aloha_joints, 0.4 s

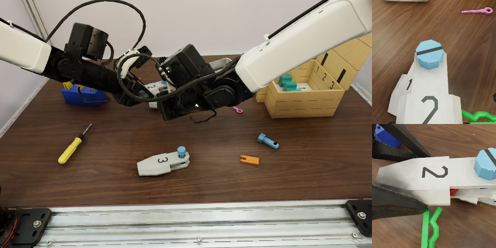R joints 66 118 74 6 20 26, 279 73 85, 62 53 -58, 56 -82 -15, 22. L joints -31 93 46 6 21 19, 331 130 96, 42 -67 -61, -86 -51 -3, 49. Camera -215 10 454, 75 1 -66, -1 -100 -3
[-0.549, 1.623, 0.809, 0.111, 0.361, 0.333, 0.56, 1.149, 2.057, 1.300, 0.098, 0.350, 0.456, 0.25]

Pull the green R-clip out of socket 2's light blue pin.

[-0.550, 1.630, 0.814, 0.065, 0.371, 0.336, 0.06, 1.128, 2.057, 1.268, 0.069, 0.412, 0.474, 0.20]
